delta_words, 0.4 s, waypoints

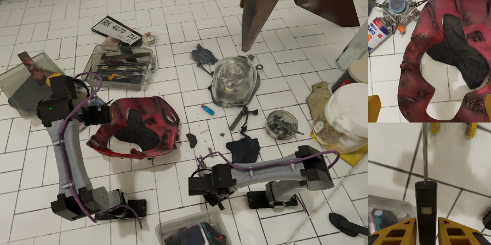R 104 877 179, 2 100 0, 87 -2 48, 16. L -338 674 416, -4 89 46, 100 0 10, 93. Camera 984, -1 87 50, 100 2 0

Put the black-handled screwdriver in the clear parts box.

R left 80 down 12 near 124 ccw 15 tipleft 1 close 6
